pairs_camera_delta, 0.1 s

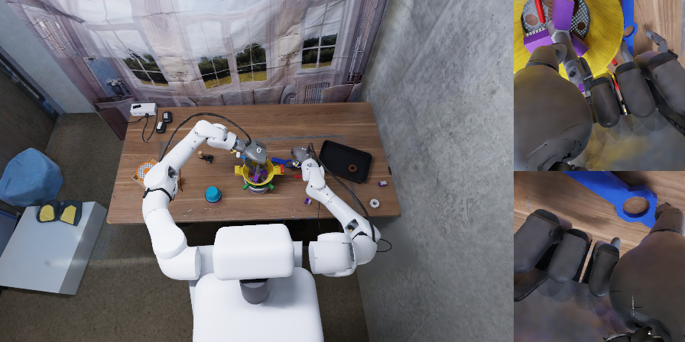R 182 -54 1475, -13 41 90, -28 86 -43, 59, tips -58 -134 232, -55 -206 233, -17 -148 130, 6 -146 128, 25 -145 122. L 5 -11 1320, -3 28 96, 98 -20 8, 16, tips -75 152 217, -76 178 217, -37 148 124, -17 150 123, 3 155 118. Camera 1335, -1 -46 -89

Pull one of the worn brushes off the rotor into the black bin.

R: position x=+0 y=+0 z=+0 rotation rx=-0.1 ry=+0.0 rz=+0.0 grip=+2 thumb thumb_x=+0 thumb_y=+0 thumb_z=+0 index index_x=+0 index_y=+0 index_z=+0 ring ring_x=+0 ring_y=+0 ring_z=+0 | L: position x=+0 y=-18 z=-28 rotation rx=+0.6 ry=+0.4 rz=-0.1 grip=-16 index index_x=+0 index_y=+0 index_z=+0
